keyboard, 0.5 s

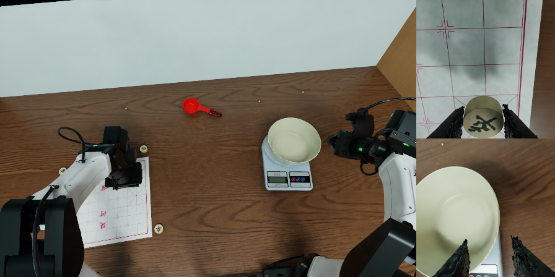R 350 635 353, -19 73 65, 96 27 -3, 32. L -263 766 282, -1 99 11, 99 0 11, 25. Camera 813, -2 87 50, 100 2 0

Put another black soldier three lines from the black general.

L> a61 r8 s26 k3 x3
